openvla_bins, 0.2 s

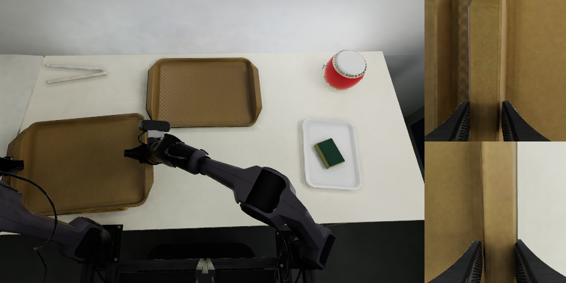R -202 41 865, -43 8 90, 90 4 43, 25. L -612 78 848, 9 7 99, 99 -14 -8, 27. Camera 942, 2 -36 -93

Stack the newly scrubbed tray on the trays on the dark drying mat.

114 127 129 128 129 127 0 113 126 129 128 128 127 0
